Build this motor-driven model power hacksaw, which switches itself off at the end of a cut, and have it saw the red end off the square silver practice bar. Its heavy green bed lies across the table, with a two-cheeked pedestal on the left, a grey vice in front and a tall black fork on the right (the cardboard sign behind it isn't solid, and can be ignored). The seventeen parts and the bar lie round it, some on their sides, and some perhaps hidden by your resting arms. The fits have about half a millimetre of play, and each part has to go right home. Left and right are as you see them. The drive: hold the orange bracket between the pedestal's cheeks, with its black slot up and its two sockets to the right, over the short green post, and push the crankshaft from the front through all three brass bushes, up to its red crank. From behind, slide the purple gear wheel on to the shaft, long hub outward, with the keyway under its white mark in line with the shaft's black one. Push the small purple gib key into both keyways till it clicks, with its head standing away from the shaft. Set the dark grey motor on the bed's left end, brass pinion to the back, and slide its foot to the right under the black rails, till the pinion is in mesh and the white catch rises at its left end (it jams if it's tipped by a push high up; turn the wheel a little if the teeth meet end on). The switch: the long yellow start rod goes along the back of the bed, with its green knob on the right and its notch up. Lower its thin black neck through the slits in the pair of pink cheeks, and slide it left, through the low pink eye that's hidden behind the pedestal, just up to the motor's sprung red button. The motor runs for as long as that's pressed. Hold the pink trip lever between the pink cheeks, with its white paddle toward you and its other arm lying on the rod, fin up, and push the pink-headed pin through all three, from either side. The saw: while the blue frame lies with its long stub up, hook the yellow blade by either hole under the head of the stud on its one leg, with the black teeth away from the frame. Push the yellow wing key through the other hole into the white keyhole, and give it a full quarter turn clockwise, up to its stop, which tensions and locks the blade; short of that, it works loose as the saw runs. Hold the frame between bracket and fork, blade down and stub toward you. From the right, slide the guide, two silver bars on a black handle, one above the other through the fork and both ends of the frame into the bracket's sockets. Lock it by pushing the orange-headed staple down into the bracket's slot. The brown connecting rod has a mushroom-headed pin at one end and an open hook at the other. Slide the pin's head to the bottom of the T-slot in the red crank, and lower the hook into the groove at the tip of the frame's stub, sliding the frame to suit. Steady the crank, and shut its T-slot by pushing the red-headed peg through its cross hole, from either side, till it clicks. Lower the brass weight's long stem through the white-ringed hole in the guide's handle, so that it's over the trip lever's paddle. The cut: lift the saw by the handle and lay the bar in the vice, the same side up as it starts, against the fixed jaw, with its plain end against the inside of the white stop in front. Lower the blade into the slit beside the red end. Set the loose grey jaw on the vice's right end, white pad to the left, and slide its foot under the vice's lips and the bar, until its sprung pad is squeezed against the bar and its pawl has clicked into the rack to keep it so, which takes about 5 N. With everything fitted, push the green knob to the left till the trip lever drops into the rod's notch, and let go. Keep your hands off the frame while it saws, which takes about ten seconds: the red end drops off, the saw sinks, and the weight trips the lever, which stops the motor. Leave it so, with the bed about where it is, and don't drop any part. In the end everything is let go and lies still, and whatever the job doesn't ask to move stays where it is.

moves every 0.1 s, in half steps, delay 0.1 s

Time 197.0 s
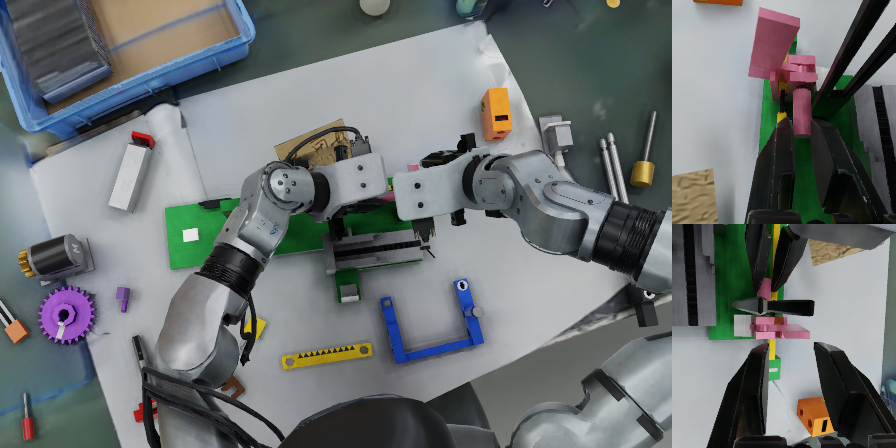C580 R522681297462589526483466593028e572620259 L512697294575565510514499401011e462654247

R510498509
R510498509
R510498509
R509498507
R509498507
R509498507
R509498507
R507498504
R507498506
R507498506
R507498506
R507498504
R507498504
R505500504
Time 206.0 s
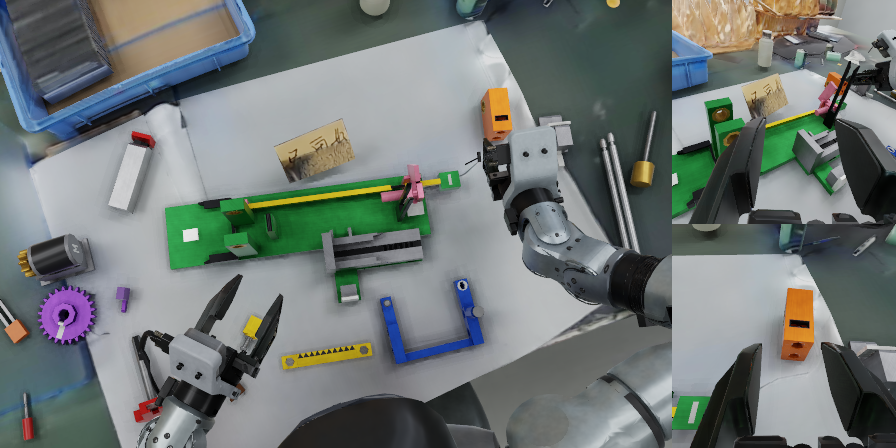C580 R549690313489552585599496515038e579633254 L476667263545512588589486456045e430640191

R509520505502510507500 L480516469496482501500
R511520505502512507500 L479512471496482501500
R510516503501510504500 L486510475496486501500
R506508502 L486512475496486501500
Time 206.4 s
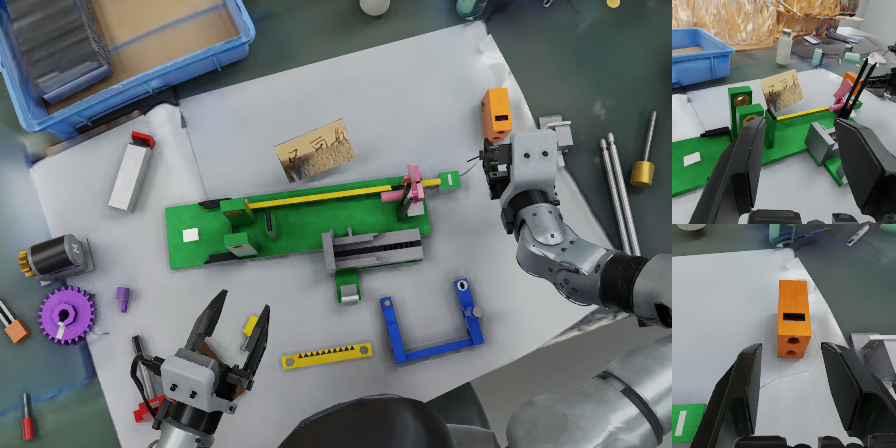C580 R550694314492551586600500509038e578636255 L472668259535513593593487467045e430637190

R506502502 L485514473496486501500
L480516469495484503500
L478518469493484502500
L482516470493486502500
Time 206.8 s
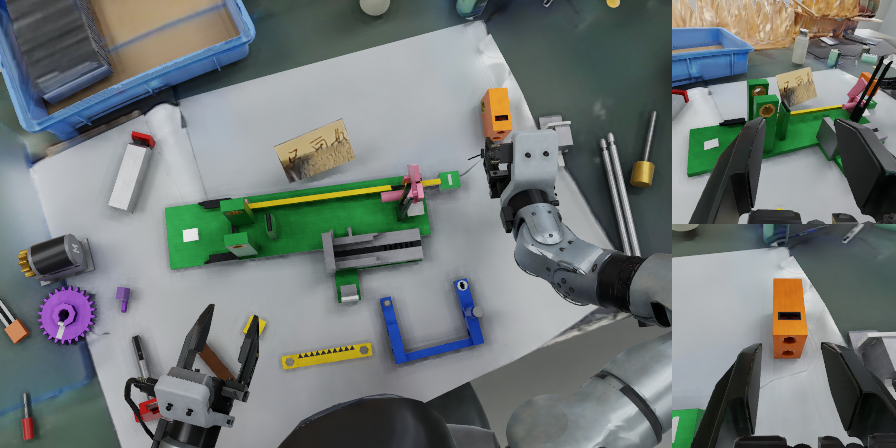C580 R550694314494551586600500507038e578637255 L468669256526514596596488476045e431636189

Re507506491 L484516470493486502500
Re507508491 L482516468495484503500
R496498501 L481518465493484504500
R492490506 L481518465493484504500
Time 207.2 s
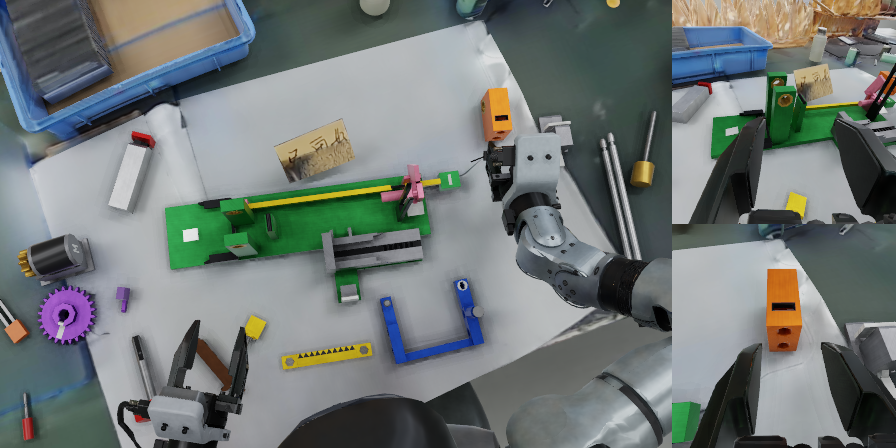C580 R551695313495552585600501506038e578638254 L464670252516514598598491485045e431635188

R496496501 L483518466493486504500
L483518466493486504500
L481518463493486504500
L481518463493486504500
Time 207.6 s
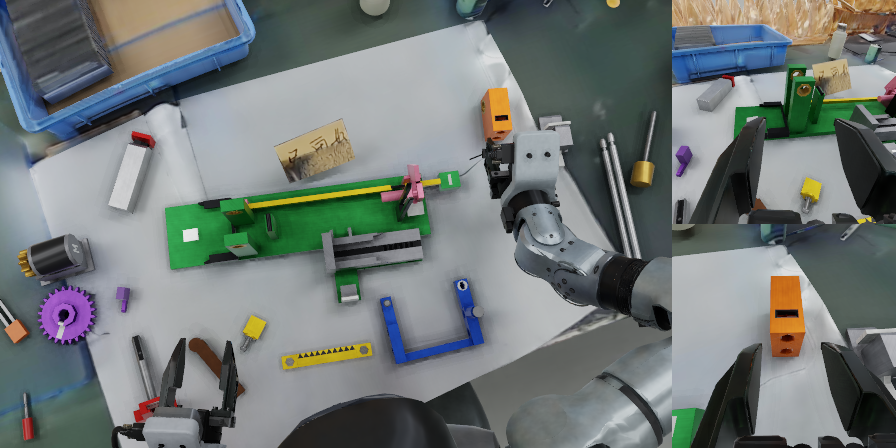C580 R551695314495551586600501506038e578638254 L460672248507516599600495494045e431635187

L481520463493484504500
L484520462490484505500
L490518470491490504500
L490518468491492504500
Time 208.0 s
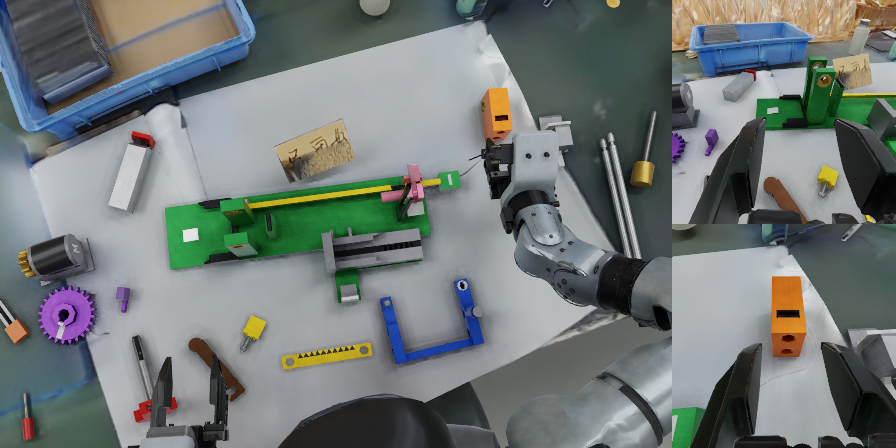C580 R551695314494551586600500506038e578638254 L457673244497516599600498504045e432635185

L487518467490490505500
L484520460490486505500
L484520462492486506500
L484520462492488506500
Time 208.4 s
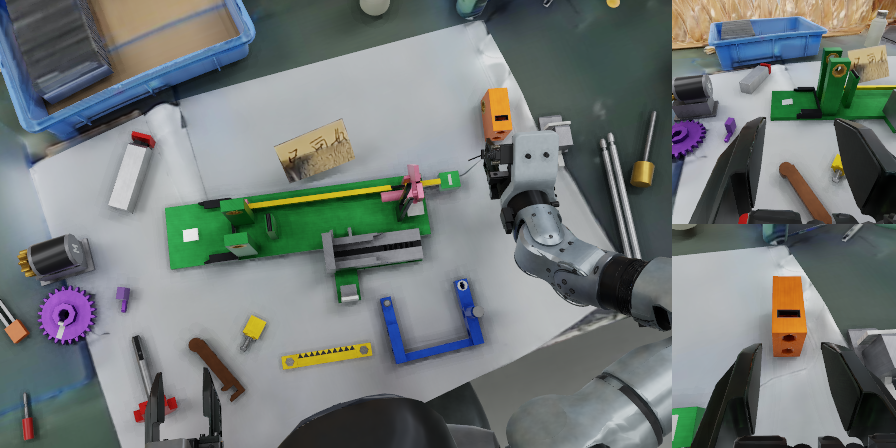C580 R551695314494551586600500507038e578638254 L454675240489518598599502511045e432635184

L489518468492490506500
L491518466490490505500
L490520464490490505500
L488524461490490507500
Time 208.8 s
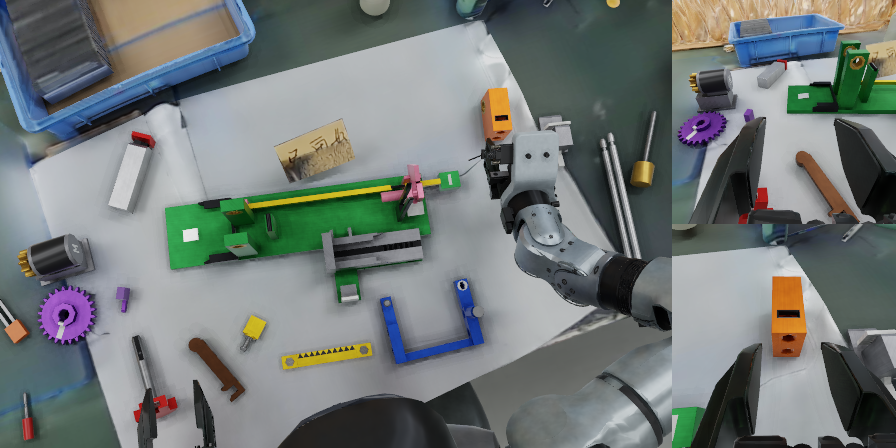C580 R551695314494551586600500507038e578638254 L451676236482518597598507517045e433636182

L486524461489490509500
Re504506493 L487524459489490509500
Re505508491 L490522462490490507500
L492526464490492505500
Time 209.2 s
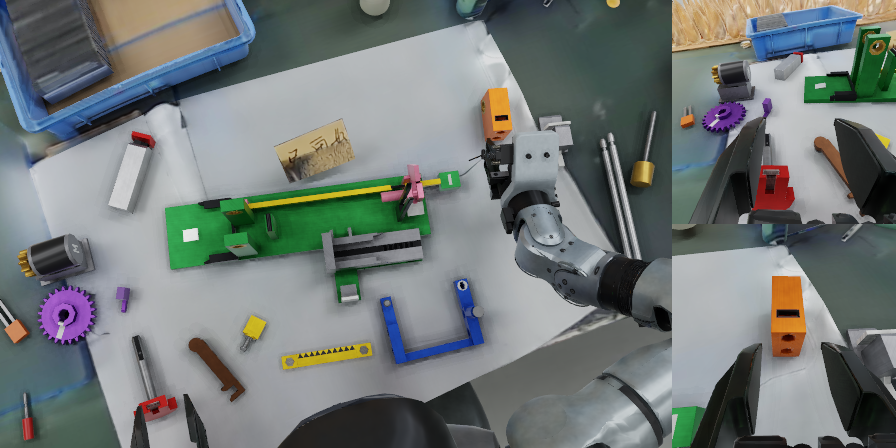C580 R551695314495551586600500506038e579638253 L447679231473518595596513524045e435637179

R497498503 L492530464490492507500
L492532464488492507500e520508466
R501506498 L495532465488494507500e522506467
R499506498 L494528469488496505500
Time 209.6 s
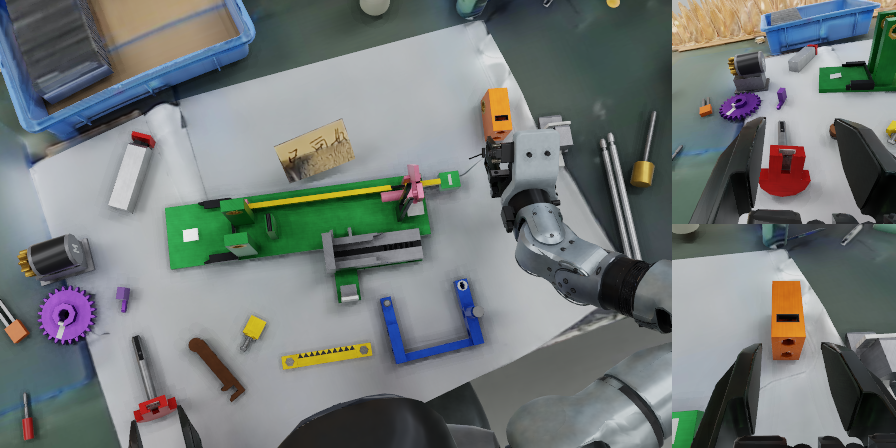C580 R551694314494550586600500507038e579638253 L446682227468518593594518529045e437640175

R499506496 L493526473490496505500
R499506496 L496526472491494504500
R501504498 L498524472491494502500
R501504498 L503524474489498501500
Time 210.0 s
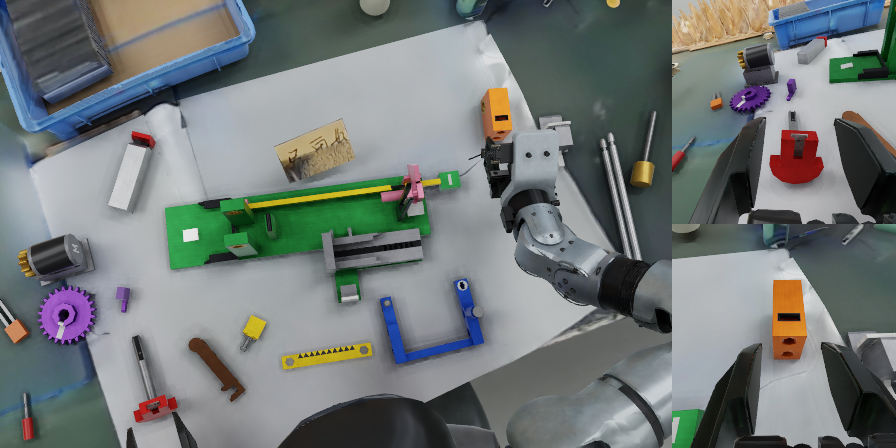C580 R550694314494550586600500507038e579638253 L443685226465517592592522531045e439641173

R501504498 L507526477490500499500
R501504498 L508526479490500497500e516504482
R501504498 L508524479490500497500e516504482
R502504499 L504522478490498497500
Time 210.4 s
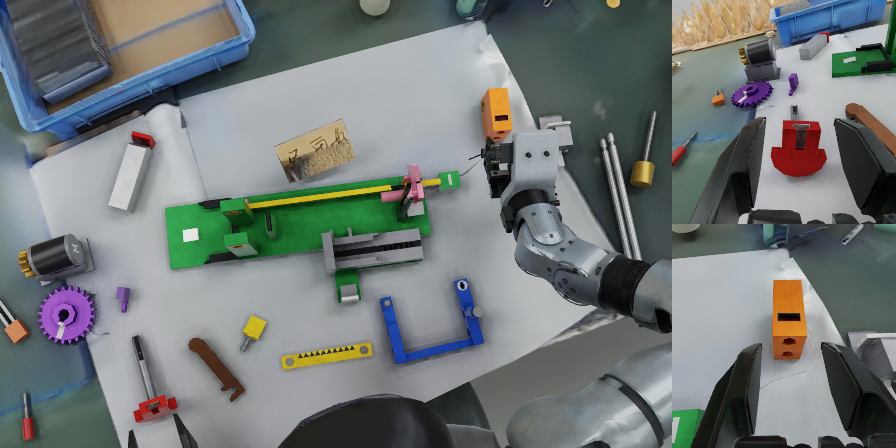C580 R550694314494550586600500507038e579638253 L443687225464517592592523532045e441643171

R502504499 L504520480490498499500
R501504498 L504520480490498497500
L504520480490498497500
L504522478490498497500
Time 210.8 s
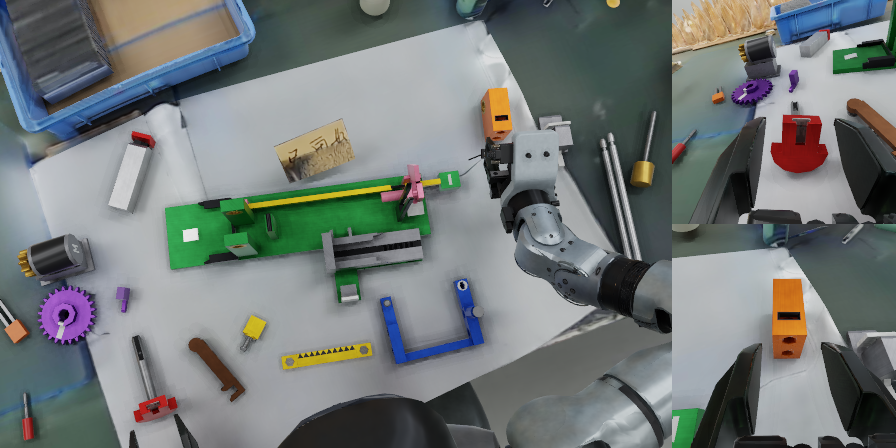C580 R550694314494551586600500507038e579638253 L443688225464516592592524532045e442645170

L506522479488498497500
L508522479488498497500
L506522479488498497500
L507522477490498497500
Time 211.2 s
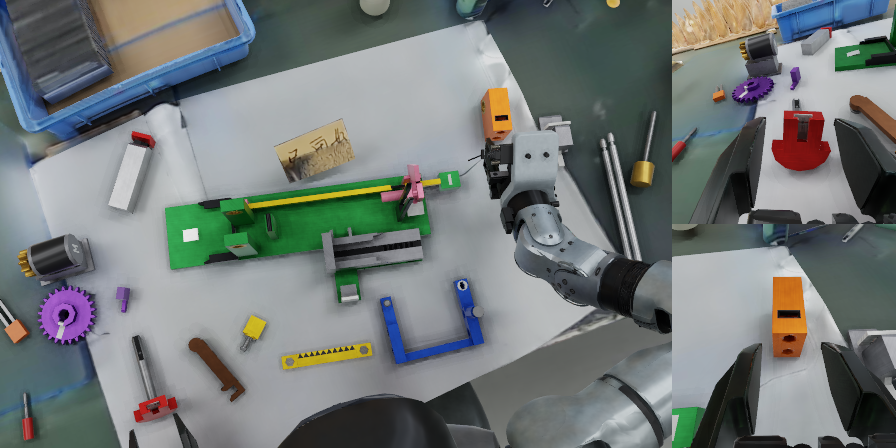C580 R550695314494551586600500507038e579639253 L442690225463516592591525532045e442646170

L507522477490500497500
L509522477491500495500
L509520477489500495500
L508518479489500495500
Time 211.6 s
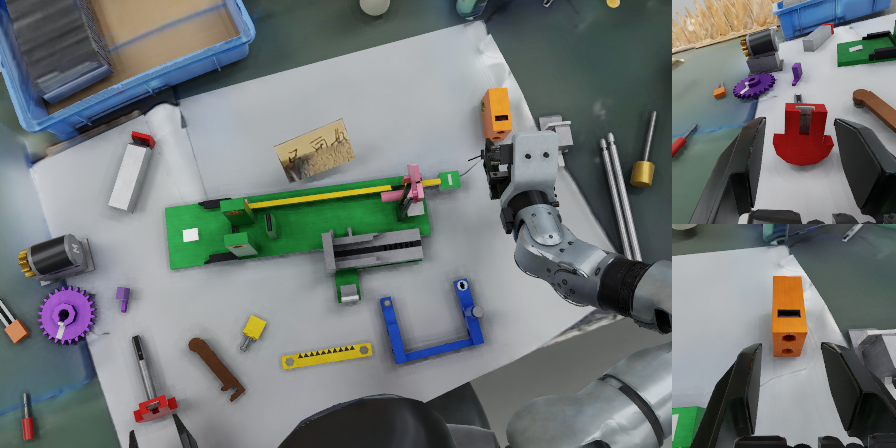C580 R550695314494551586600500507038e579639253 L442691224463516591591526533045e443647169

L508514479491500495500
L508512479490498497500
L510512480490498497500
L510512480491498495500
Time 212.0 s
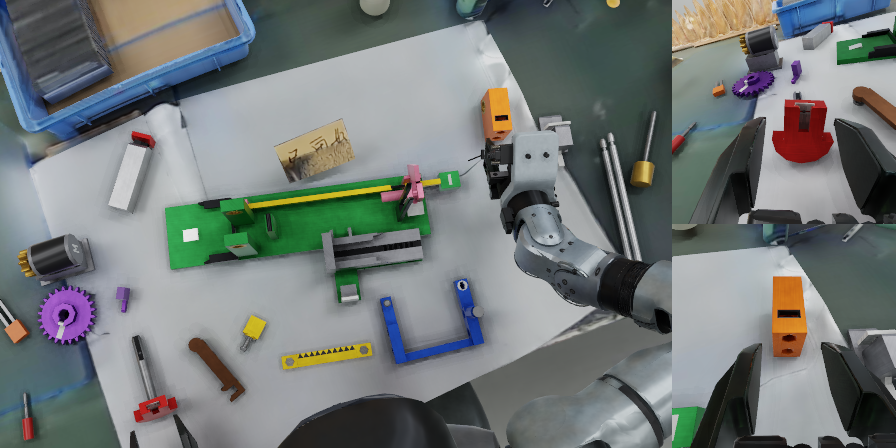C580 R550695314494551586600500507038e579639253 L442692224462516591591526533045e443648169

L510512480491500495500
L510512480491500495500
L510512480491500495500
L510512480491500495500
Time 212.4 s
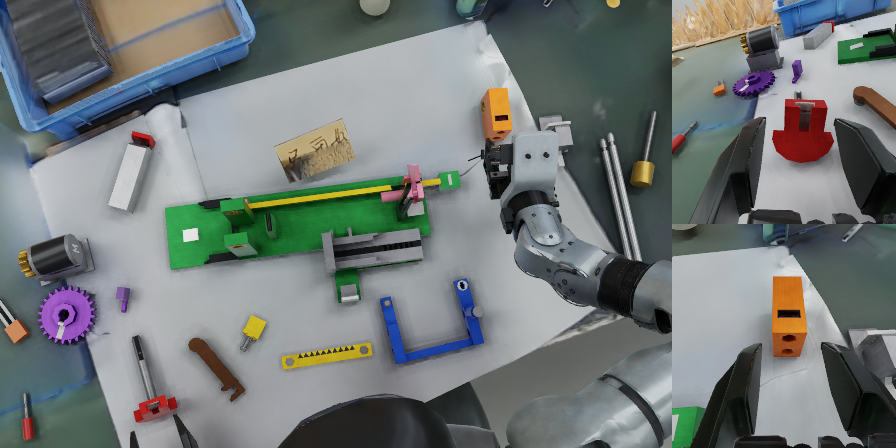C580 R550695314494551586600500507038e579639253 L442692224462516591591526533045e443648169

L509512482491500495500
L509512482491500495500
L509512482491500495500
L510512480490500497500
L510512480490500497500
L510512480491500495500
L510512480489500495500
L510512480489500495500
L508512479491498495500
L508514479490498497500
L508512479490500497500
L508512479488500497500
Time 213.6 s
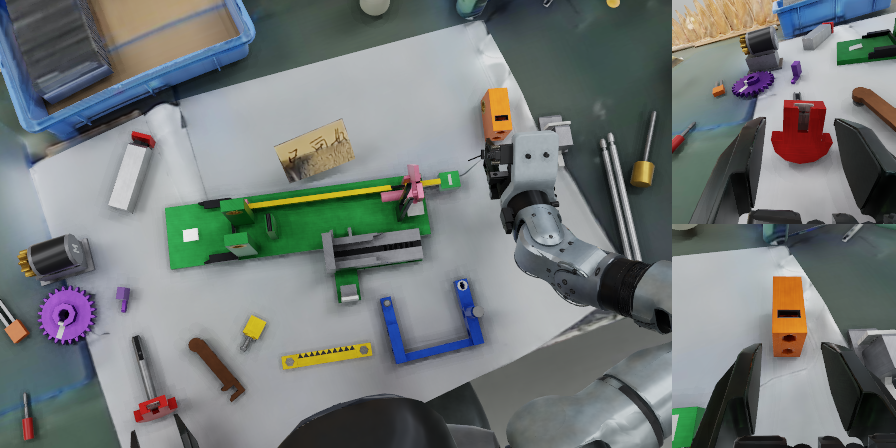C580 R550695314494551586600500507038e579639253 L442692224462516591591525533045e443648169

L508512479489500495500
L510512480489498495500
L510512480491498495500
L508512479490498497500
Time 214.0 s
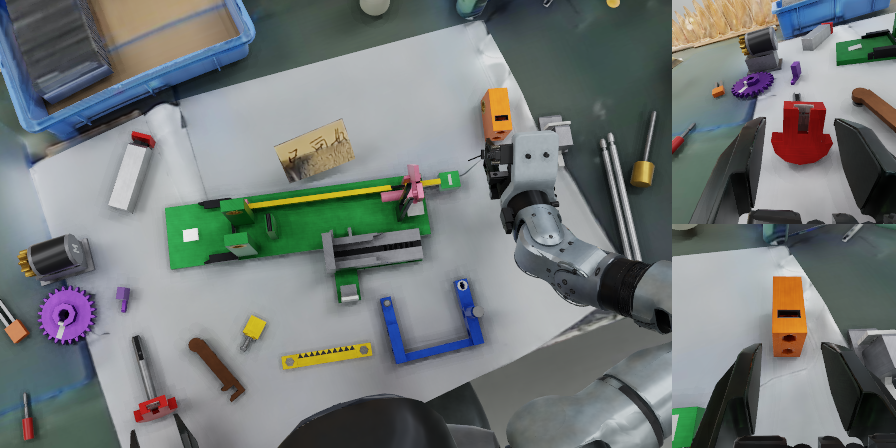C580 R550695314494551586600500507038e579639253 L442692225463516591591525533045e443648169

L509514477490500497500
L509514477488500497500
L510514478489500495500
L510512480491500495500
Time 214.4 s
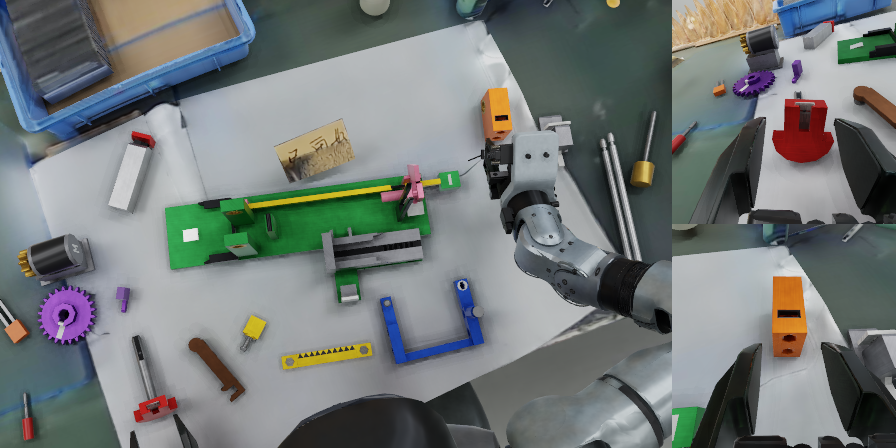C580 R550695314494551586600500507038e579639253 L442692224462516591591526533045e443648169

L510512480491500495500
R499502502 L510512480491500495500
R500502506 L510512480491500495500
R500504508502498501500 L510512480491500495500
R499502510 L506508485492500498500
R497502510 L506508485492500498500
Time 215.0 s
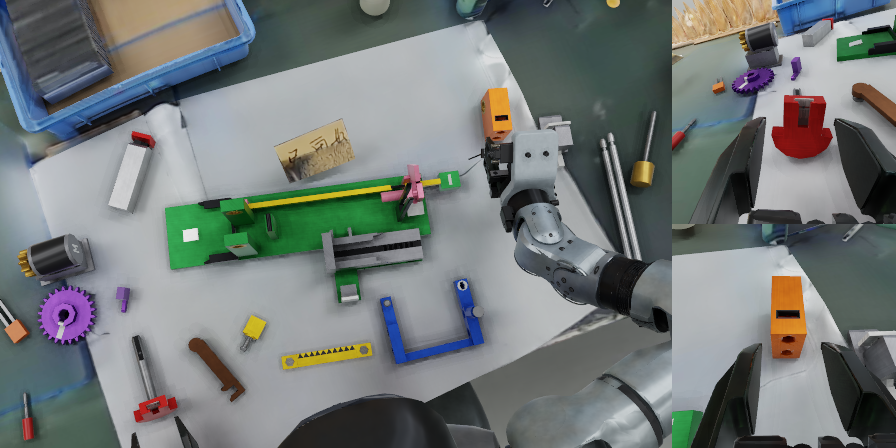C580 R551695315494551586600500507038e579639253 L442692224463517591591525533045e443648169

R499502510 L506508487492500498500
R497502510 L508508488494500498500
R497500512 L506508487495500496500
R497500512 L506506487495500496500
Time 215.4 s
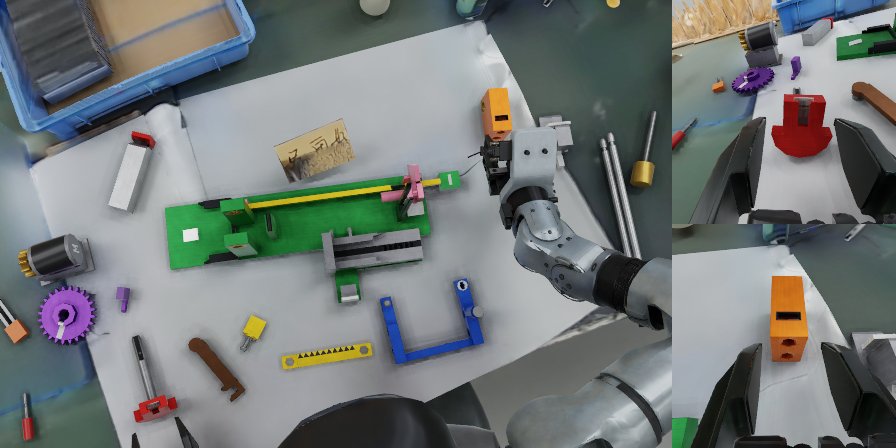C580 R551696316493550586600500507038e578640253 L442693223462518591591526533045e443648169

R497498512502498499500 L508506488494500498500
R497500510 L508506488492500498500
R497500510 L508506488492500498500
R497500512 L506508487492500498500
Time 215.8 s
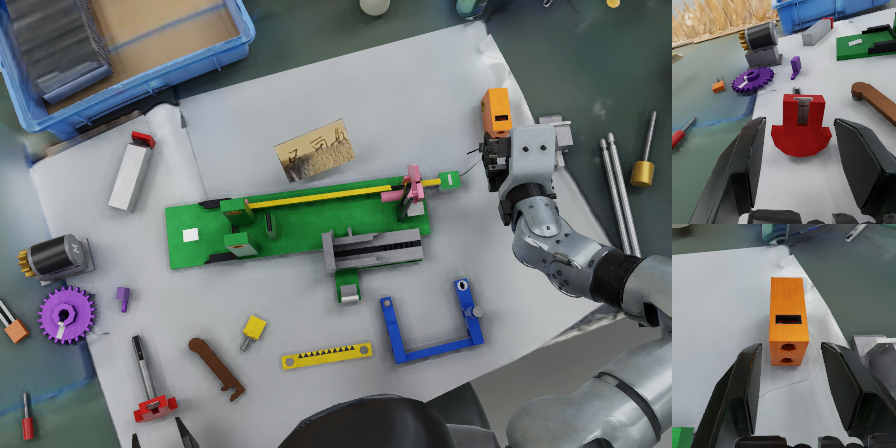C580 R551697317494550586600500507038e578641254 L443692223463518591591525532045e444648169

R497500512 L504508487494500498500
R497500512 L504508487494500498500
R497500512 L506508487494500498500
R497500512e501512496 L505506489495500496500
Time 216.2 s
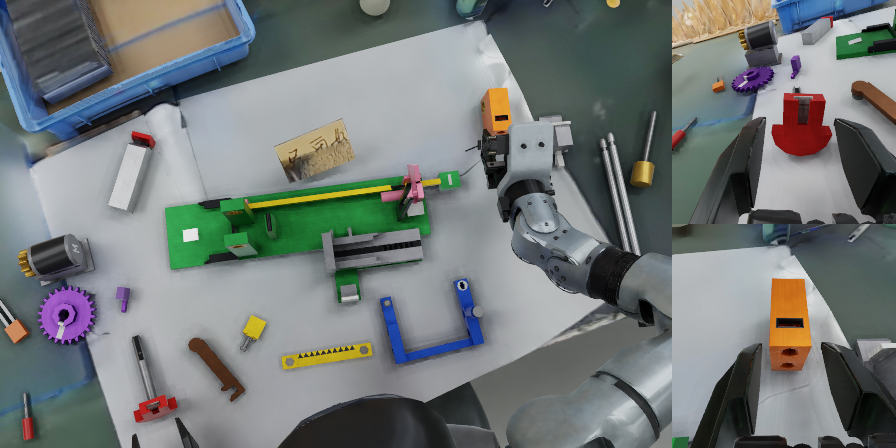C580 R550698318493550586600500508038e577642254 L442693223463518591591526532045e443647169

R497500512e501512496 L505506489495500496500
R496496513 L505506489495500496500
R496494515 L505506489494498498500
R496498513 L505508489494498498500
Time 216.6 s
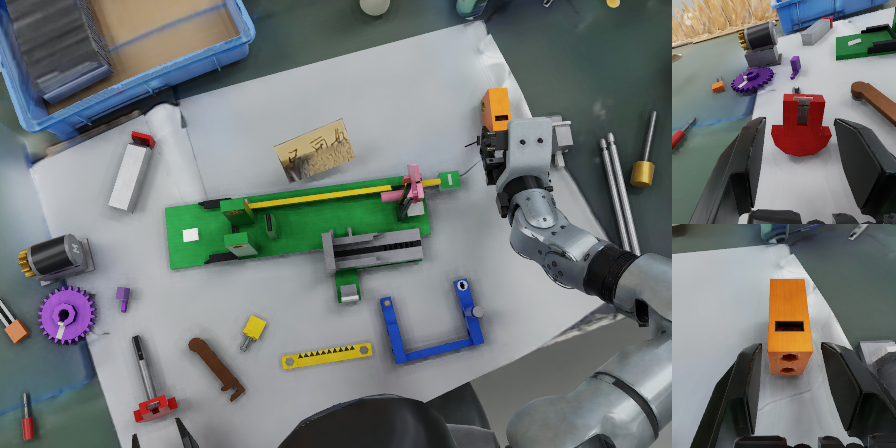C580 R550699320494551586600500507038e577644254 L442693223463518591591525532045e443647169

R495496511 L505506489
R495496511 L505506491
R495498511 L505506491
R494498513 L505506491
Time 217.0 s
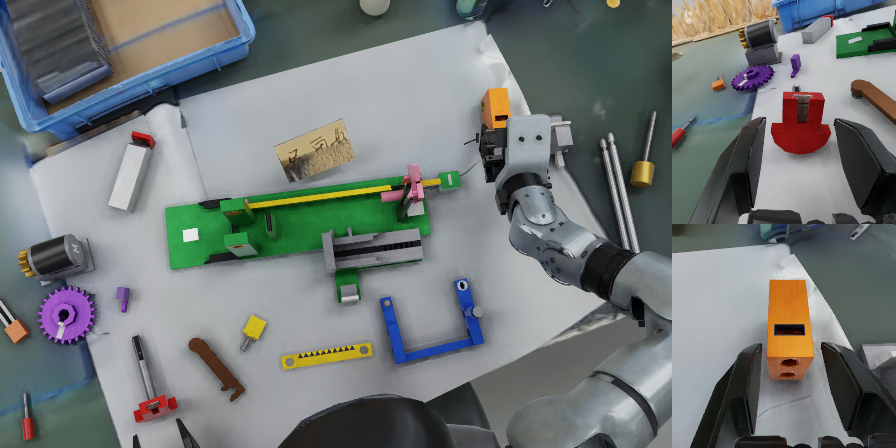C580 R550700321494550586600500508038e576645255 L443693223462519591591525533045e444647169

R497498512 L505504491
R497496510 L505504491
R496494507 L505504491
R494494505 L505504491
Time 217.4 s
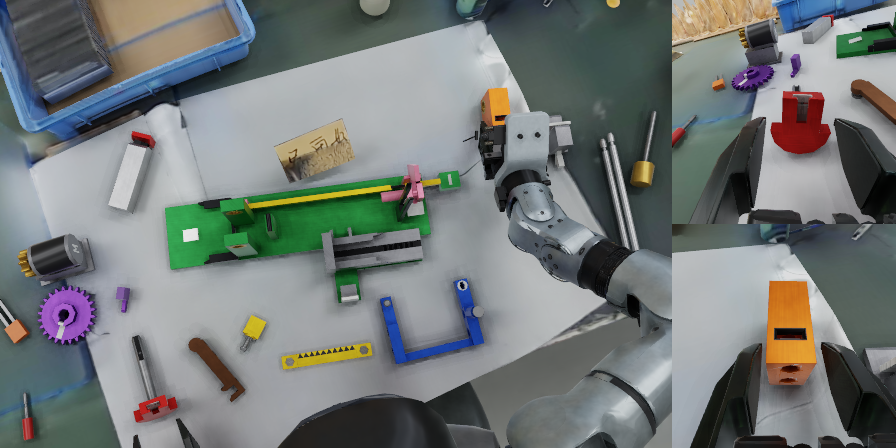C580 R550700322494550586600500508038e576646255 L443693223462519591591525533045e444647169

R494494505 L505504491
R496494505 L504504495
R496494505 L504504495
R494494505 L504504495
R494494505 L502504494
R494494505 L502504494
R496494505 L502504494
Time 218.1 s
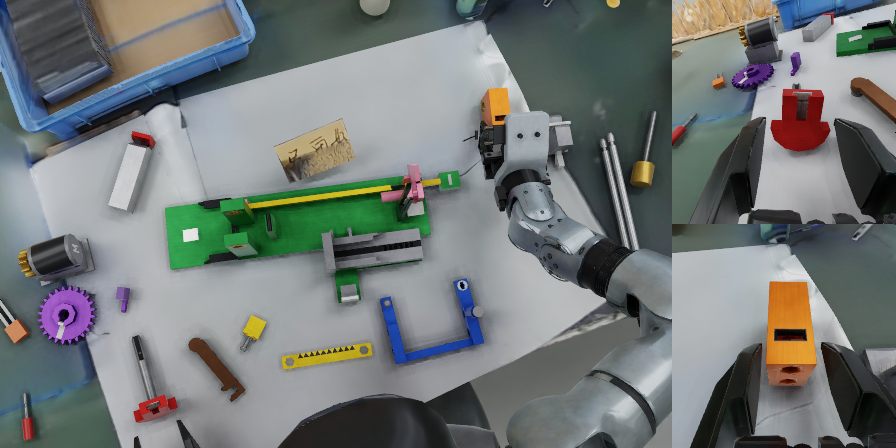C580 R550700322493550586600500508038e576646255 L443693222462519590591525533045e444647169

R494494505 L503502497
R497494503 L503502497
R497496503 L503502497
R497496503 L503502497
R499494504 L501502496
R497494503 L501502496
R497496503 L501502496
R499494504 L503502497
R499494504 L501502496
R499496504
R501494504
R499494504
R499496502
R499494504
R499494504
R501496502
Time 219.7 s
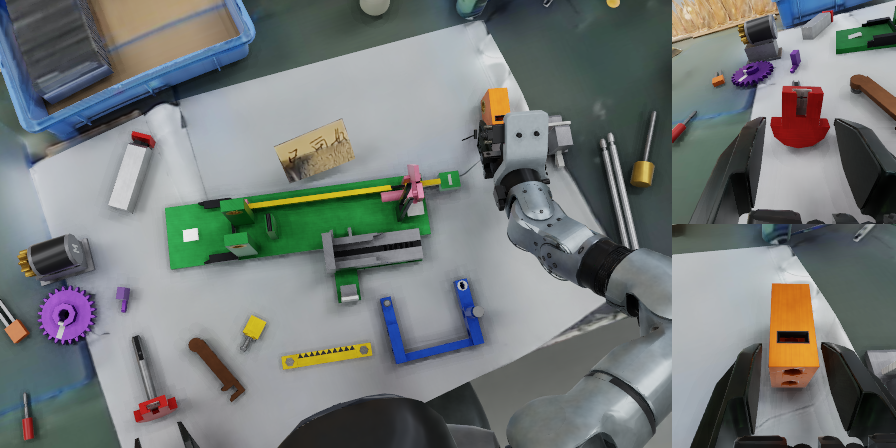C580 R550700322493550586600500508038e575646255 L443693222462520590591525532045e444647169

R499494504
R496492505502498501500
R497492503
R499494504
R501496502
R503498503
R503496503
